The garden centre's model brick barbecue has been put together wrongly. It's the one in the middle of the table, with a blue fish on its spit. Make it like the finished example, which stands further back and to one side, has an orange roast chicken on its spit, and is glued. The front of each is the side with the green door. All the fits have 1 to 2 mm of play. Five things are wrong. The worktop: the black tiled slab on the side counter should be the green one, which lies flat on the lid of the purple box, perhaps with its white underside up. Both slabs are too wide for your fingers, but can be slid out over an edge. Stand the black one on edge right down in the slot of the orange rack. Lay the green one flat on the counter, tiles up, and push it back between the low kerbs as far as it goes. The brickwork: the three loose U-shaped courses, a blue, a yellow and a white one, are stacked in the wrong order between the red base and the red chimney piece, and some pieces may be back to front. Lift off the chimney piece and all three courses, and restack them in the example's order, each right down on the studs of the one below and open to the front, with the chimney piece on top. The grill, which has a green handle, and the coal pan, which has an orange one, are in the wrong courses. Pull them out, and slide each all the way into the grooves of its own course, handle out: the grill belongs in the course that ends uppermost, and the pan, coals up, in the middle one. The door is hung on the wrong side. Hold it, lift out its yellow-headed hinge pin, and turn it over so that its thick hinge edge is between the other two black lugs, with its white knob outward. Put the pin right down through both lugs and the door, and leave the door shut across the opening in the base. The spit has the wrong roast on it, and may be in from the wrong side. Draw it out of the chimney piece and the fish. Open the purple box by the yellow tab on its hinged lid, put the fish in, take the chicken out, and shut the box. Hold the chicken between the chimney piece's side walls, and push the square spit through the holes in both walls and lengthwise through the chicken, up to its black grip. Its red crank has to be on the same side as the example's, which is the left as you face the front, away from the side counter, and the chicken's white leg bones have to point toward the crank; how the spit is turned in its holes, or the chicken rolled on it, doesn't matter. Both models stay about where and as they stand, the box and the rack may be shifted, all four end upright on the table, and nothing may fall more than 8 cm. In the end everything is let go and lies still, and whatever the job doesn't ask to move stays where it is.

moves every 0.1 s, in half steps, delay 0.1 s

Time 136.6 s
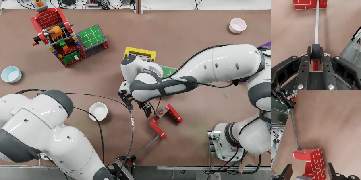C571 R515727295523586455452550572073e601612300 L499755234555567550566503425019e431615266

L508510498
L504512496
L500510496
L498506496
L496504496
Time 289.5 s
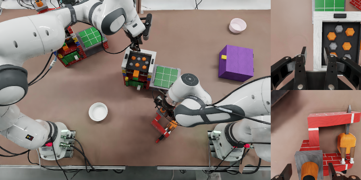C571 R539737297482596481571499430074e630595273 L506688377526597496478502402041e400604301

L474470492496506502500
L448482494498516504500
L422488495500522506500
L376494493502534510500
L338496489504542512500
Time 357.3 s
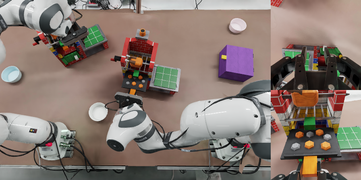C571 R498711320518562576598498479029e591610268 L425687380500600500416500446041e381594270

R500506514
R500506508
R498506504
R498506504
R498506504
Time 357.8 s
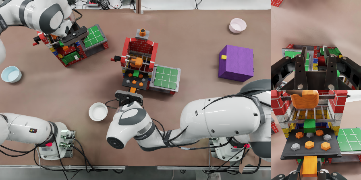C571 R498711322518562576598497479029e591610269 L425687380500600500416500446041e381594270

R500506502
R502506500
R502506500
hold
hold
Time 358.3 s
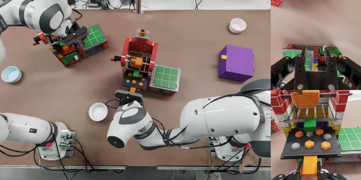C571 R498712322518563576598498479029e591610269 L425687380500600500416500446041e381594270

R500496500
R500494500
R500494500
R500494500
R500494498
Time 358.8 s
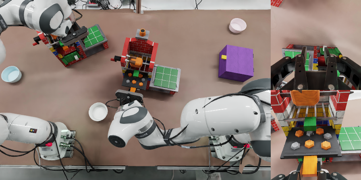C571 R498713322517564575598498480029e592610269 L425687380500600500416500446041e381594270

R500494498
R500494498
R500494498
R502494510
R506496524
R508496536
R510498544
R510500548
R512502548
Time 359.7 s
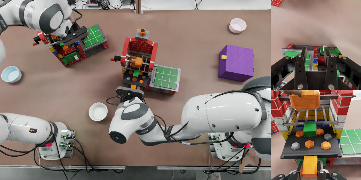C571 R498712327516563576598498480029e593609271 L425687380500600500416500446041e381594270

R512502548498500500490
R512504546
R512502546
R512502544
R510504532
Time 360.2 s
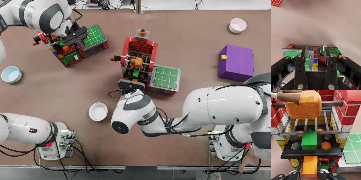C571 R500712335516564575598498481029e594608273 L425687380500600500416500446041e381594270

R508504528
R508504522498502500490
R508504522
R508504518
R508504518
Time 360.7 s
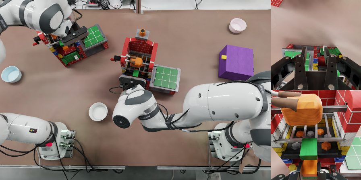C571 R501712340516564575598498481029e594608275 L425687380500600500416500446041e381594270

R508504518
R508504518
R508504520
R506504514
R506504510
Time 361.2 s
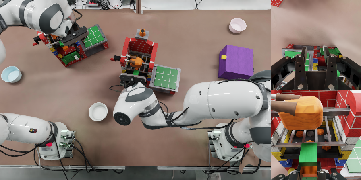C571 R501712342516564575598498481029e594608275 L425687380500600500416500446041e381594270

R506504506
R504504506
R504504506
R504504506
R504504504
R504504502
R504504498
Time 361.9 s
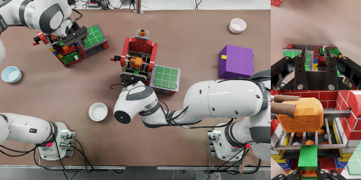C571 R502712344516565575598498481029e594608276 L425687380500600500416500446041e381594270

R504502498
R504502498
R504502498
R504502500
R502502500
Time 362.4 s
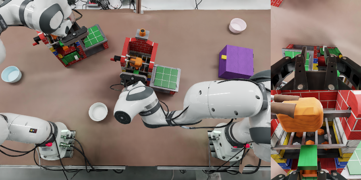C571 R502712344516564575598498481029e594608275 L425687380500600500416500446041e381594270

R502502500
R504502500
R502502500
R502502498498502500519 L512500494496492494460
R502502500498502500520 L526500488492484488460
R502502500498502500520 L552500476486470478460
R502502498498502500514 L576500465480460468476
R498502494 L596498455474448460492
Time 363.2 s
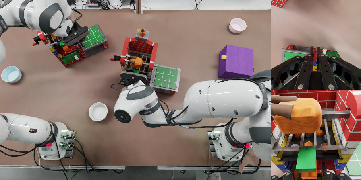C571 R503712345517565574598498479048e594608275 L428688378505600498421502438004e381594270

R494500490 L610498449468442456500
R494500492 L614500447468438454500
R494500492 L614504447468438454500
R492484476 L602506453472444458500
R490470462 L590504459476448462500
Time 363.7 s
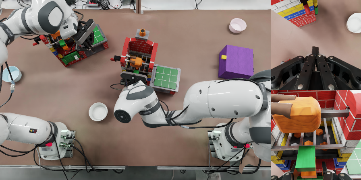C571 R502712344517565574598498479048e595608275 L447687369534593486450505414000e381594270

R488458452 L574502465482454468500
R490450450 L564498468484460472500
R492458452 L554494472490470480500
R492472456502502500500 L550492474494476484500
R486484436500504504500 L544490480498484490500
